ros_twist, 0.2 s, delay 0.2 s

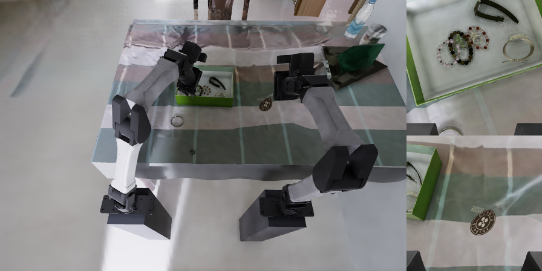R 375 -274 210, 67 7 -74, 10 -99 0, 30. L 427 76 153, 40 -16 -90, -35 -93 1, 22. Camera -181 8 886, 49 1 -87, 2 -100 0

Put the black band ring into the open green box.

right_twist: {linear: {x: 0.000, y: 0.000, z: 0.000}, angular: {x: 0.00, y: 0.00, z: 0.00}}
right_gripper: {position: 0.031}
left_twist: {linear: {x: -0.251, y: 0.001, z: -0.065}, angular: {x: 0.25, y: 0.32, z: -0.63}}
left_gripper: {position: 0.044}
